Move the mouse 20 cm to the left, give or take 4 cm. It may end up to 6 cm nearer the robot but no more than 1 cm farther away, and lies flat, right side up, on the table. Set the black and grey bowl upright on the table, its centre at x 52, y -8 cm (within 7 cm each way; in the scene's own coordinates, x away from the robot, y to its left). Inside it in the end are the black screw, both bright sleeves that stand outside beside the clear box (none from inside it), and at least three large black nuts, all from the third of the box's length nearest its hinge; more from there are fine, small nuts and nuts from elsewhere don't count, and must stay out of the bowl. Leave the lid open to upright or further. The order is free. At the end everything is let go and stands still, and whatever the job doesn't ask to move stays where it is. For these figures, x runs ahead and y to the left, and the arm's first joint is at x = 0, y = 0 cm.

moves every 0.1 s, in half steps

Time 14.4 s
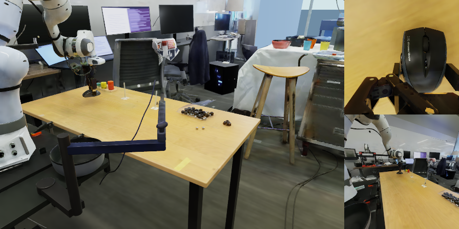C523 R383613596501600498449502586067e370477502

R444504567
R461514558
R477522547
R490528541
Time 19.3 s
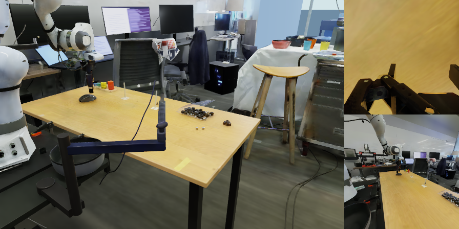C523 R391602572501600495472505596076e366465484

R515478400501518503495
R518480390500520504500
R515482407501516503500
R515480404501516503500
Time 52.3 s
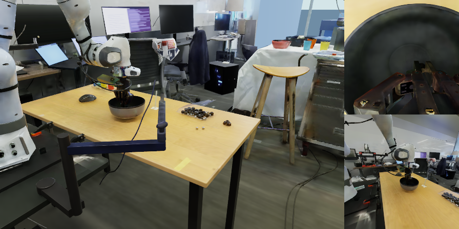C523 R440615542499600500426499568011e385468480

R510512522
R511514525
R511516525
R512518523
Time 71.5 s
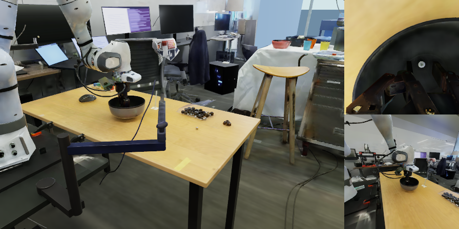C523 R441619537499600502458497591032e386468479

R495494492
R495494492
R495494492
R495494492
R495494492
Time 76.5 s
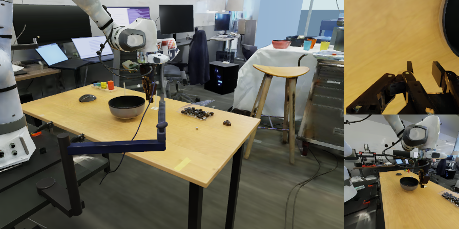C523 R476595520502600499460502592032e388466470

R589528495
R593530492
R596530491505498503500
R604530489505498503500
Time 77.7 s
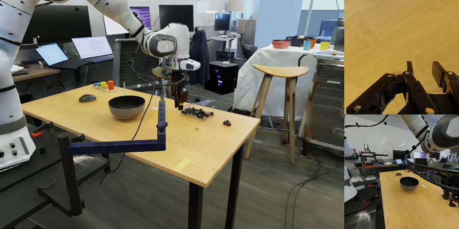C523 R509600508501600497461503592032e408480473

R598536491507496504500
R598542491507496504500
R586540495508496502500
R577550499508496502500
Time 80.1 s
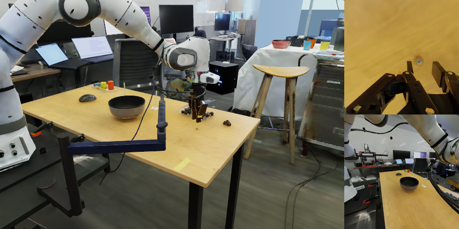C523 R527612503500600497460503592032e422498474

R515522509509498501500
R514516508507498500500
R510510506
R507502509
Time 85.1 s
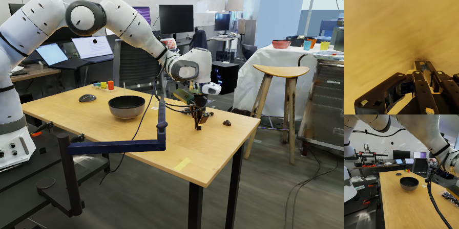C523 R530622504500600501459499591009e425505474

R495476501
R495448501
R479420508
R462394513
R435392520497498501491
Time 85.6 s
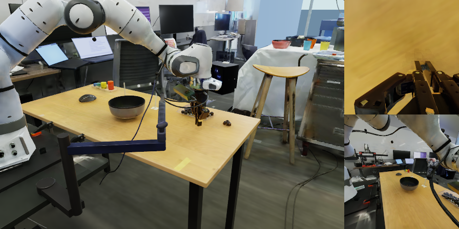C523 R530616507500600502458498591009e424502474

R408402522497496501491
R411428513
R400448513
R396458511494498499491
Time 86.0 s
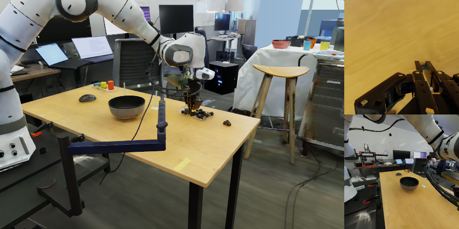C523 R521608512499600503455497589009e418493474

R404466509
R398464512495498497491
R393460511495498497491
R388458513494498494491
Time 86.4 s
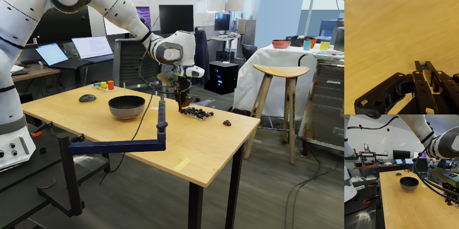C523 R510607517497600503453496588009e413486475

R384454515494498494491
R381454516494498494491
R380454515494498494491
R403460503494500494491
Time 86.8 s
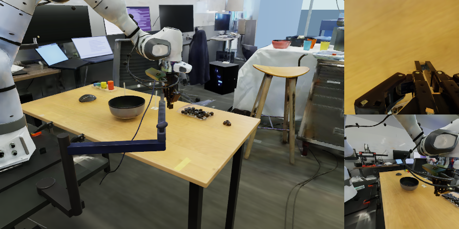C523 R496604524497600503451496587009e405479476

R404462501495500492491
R403462503495498492491
R395462508495498492491
R409466504495498492491
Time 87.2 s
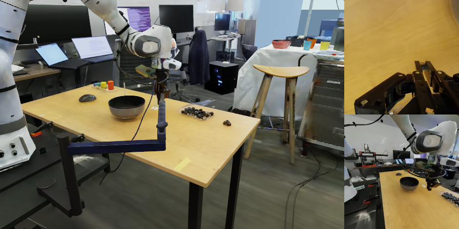C523 R485601528497600502449496586009e399474475

R408464506495498492491
R405464507495498492491
R397464509495498492491
R412466504497500494491
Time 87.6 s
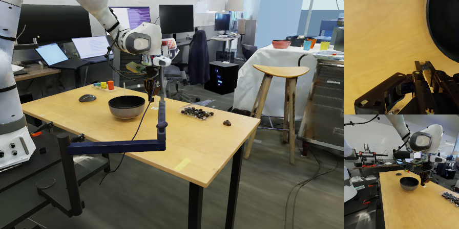C523 R473599533496600502447497584009e393470475

R409466504498500492491
R409466504498498492491
R401468507498498492491
R415470503496498491491
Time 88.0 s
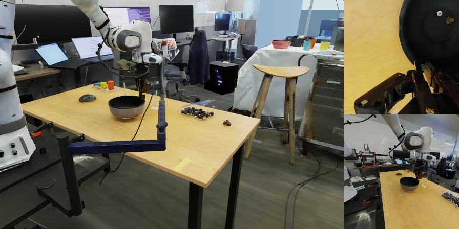C523 R462597538496600502445496583009e387467474

R417490502496498491491
R418510501496498491491
R428520497498500492491
R445544491498502492491
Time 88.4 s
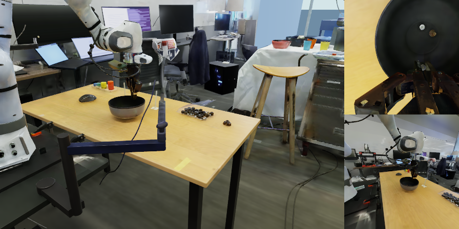C523 R452600541497600501443497582009e384466474

R465556484498502492491
R482556480497502494491
R491558483497502494491
R496552486499502495491
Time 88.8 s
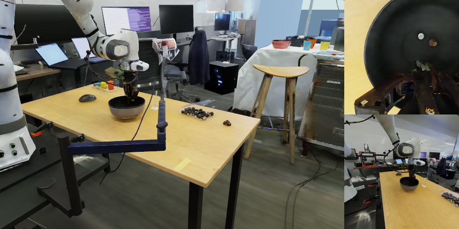C523 R449608541497600501443497582009e386467477

R498544487499502495491
R498534487497502494491
R499520486497502494491
R501512487498502492491
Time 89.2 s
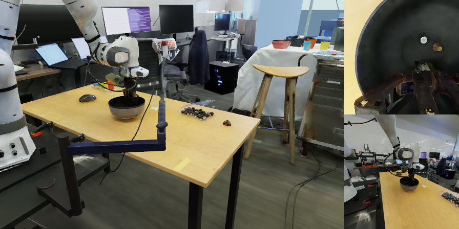C523 R448615541497600501443497582009e389470479

R500508488498502492491
R501510487500502493491
R499512486499502495491
R499514486499502495491
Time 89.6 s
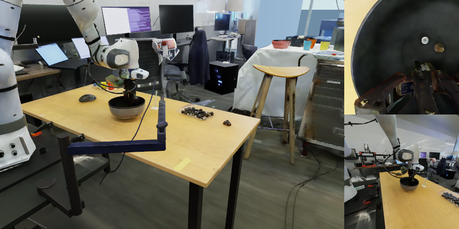C523 R449617541497600501443497582009e390471480

R499512486497502494491
R501506487497502494515
R501500487497502494515
R502494489499502495515
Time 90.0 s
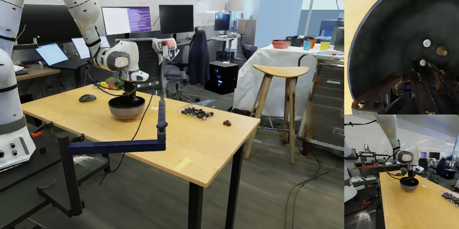C523 R448619540497600501443497582021e391472481

R502492489499502495507
R502492489500502493500
R502492489499502495500
R502492489499502495500
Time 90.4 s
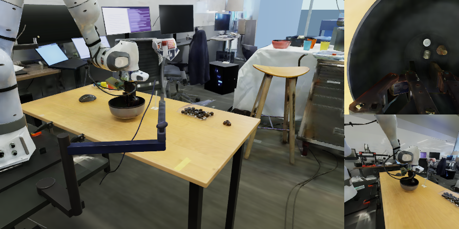C523 R448619541497600501443497582024e391472481

R500492488497502494500
R500492488497502494500
R500492488497502494500
R500492488499502495500
R500492488499502495500
R499492490499502495500
R499492490
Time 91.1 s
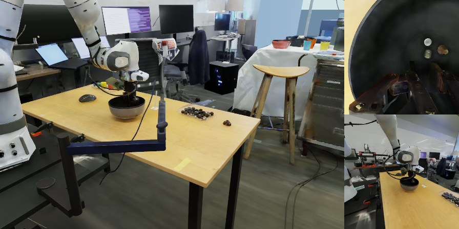C523 R449619540498600501443498582024e391472481

R499492490
R497492489
R496492491
R496492491
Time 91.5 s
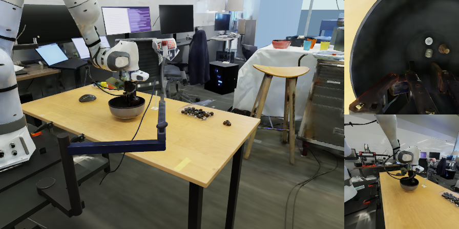C523 R449619540499600501443499582024e391472481

R493492491
R494492490
R494492490
R494492490
R494492490
R493492491
R493492491
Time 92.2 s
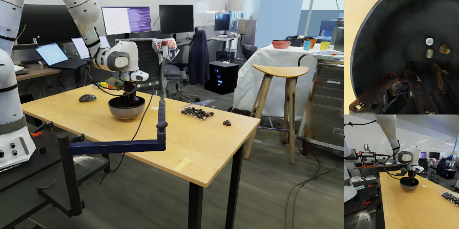C523 R449619540499600500443499582024e391472481

R492492493
R495490492
R497490494
R497490494
R496490495
R496492495
R496492495
R496492495
R496492495
R496492495
R496492495
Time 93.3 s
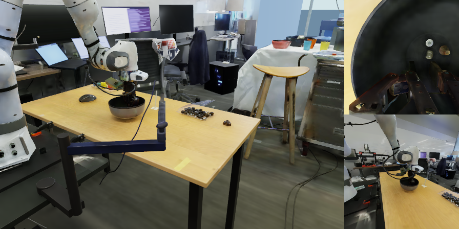C523 R449619540500600500444500583024e391471481

R498492496
R498494496
hold
hold
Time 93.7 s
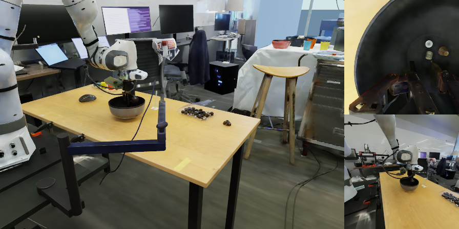C523 R448618539500600500444500583024e389470480

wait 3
R502474501
R502446501
R510404499
R517370494
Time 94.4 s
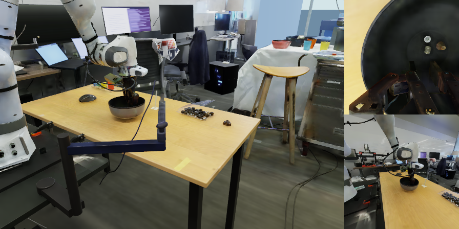C523 R450611539501600501444500583024e387468478

R542380488504498498495
R566404483509496493495
R582438479513492489500
R562472481510492494500
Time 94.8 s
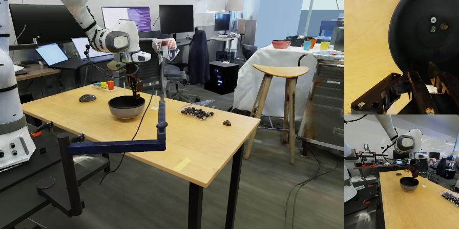C523 R458596537508600504443501582019e381464471

R568494487510490494500
R576504494511490493500
R591510496515490490500
R577514499513492494500
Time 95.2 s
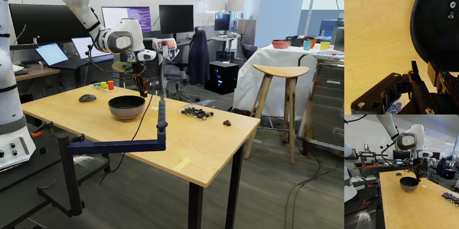C523 R468594534514599509441501581019e382464470

R585518497513492494493
R593518499514490492493
R607516500516490489494
R590516502512490491500
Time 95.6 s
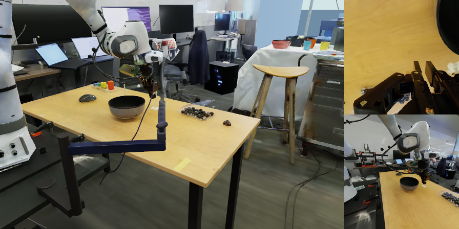C523 R479595531519597514439501579012e387466470

R591518500512490491500
R595518505512490491500
R605518504516490489500
R588518505514492492500
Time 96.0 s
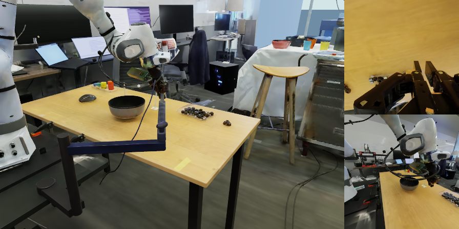C523 R490595529525595520436501577011e392468470

R592520501514492492493
R597520501515490490493
R603518503516490489495
R591518503515490490500
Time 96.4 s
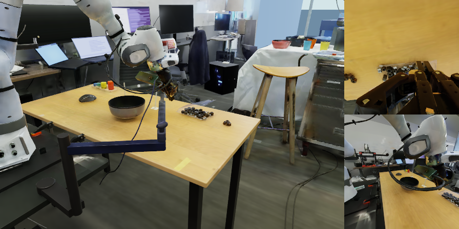C523 R501596527530592525434501575004e398472468

R584518503512492491500
R576516505512492491500
R569514508513494494490
R562514509512494495496
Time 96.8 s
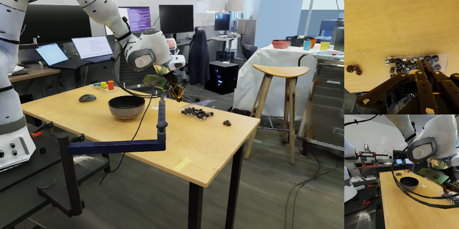C523 R509596526533590529432502573002e404475466

R556512507512494495497
R552512507509496496500
R546512509509496496500
R542512508509496496500
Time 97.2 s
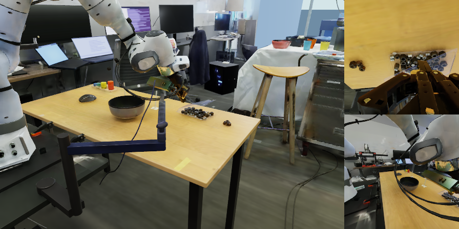C523 R514597526535589531431502573000e407477465

R540510507509496496500
R541510506509496496500
R536510505508496498500
R529510506507498500500
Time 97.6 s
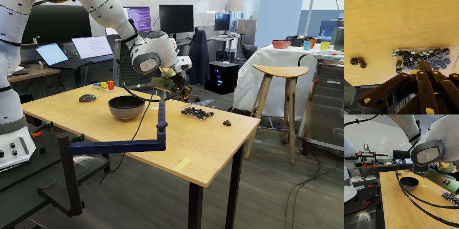C523 R517597526536588532431502572000e409478464

R524510507507498500500
R521510508507498500500
R521508508507498500500
R519508507506498501500
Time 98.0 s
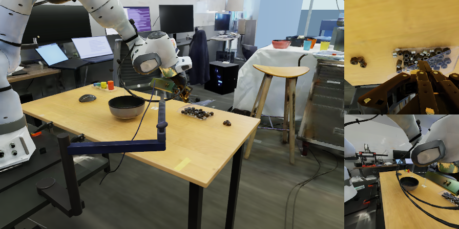C523 R517597526536587533431502572000e409479464

R520508505506498501500
R520510505506498501500
R519510504506498501500
R518510506506498501500
R518510506506498501500
R518508506506498501500
R518508506506498501500
R518508506506498501500
R518508506506498501500
R518508506506498501500
R517510503
R512508503
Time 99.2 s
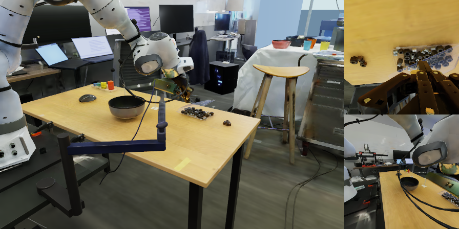C523 R519598526536587535431500572000e411480463

R508506502
R502502504
R500500504
R498498503
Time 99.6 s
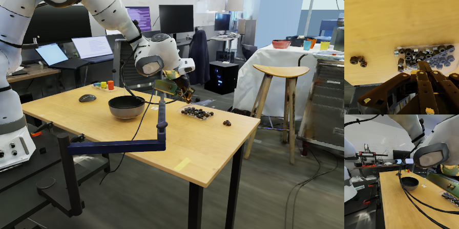C523 R520598526536586535431500572000e412481463

R496500502
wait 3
R508518495501498498500
R518534490502500497500
R533556483506500494500
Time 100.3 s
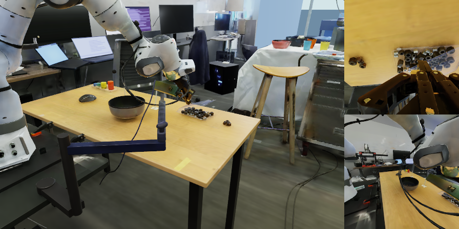C523 R520600526536586536430499571000e414483462

R548574477508502491500
R548568482507502492500
R553568489508502491500
R557564499508502491500
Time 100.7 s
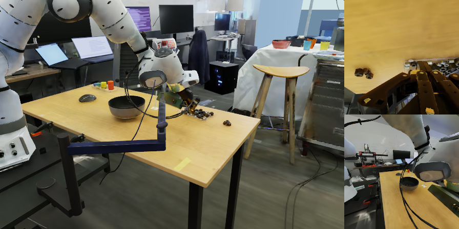C523 R526610522538584538431499572000e421491458

R555548514506500490500
R553538524504500493500
R549524536501500494500
R545514545
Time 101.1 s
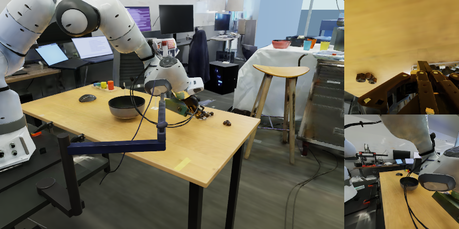C523 R532616524540582540431498573000e426498458

R532498540
R522488529
R510472515
R501462505
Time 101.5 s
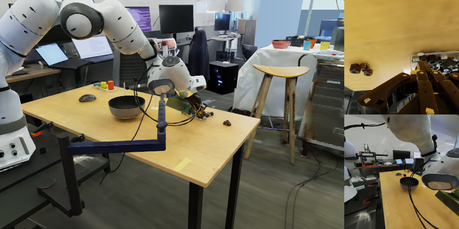C523 R536614528542581542431499572000e426501460

R491454504
R481446505
R468440511
R457440514494500503500
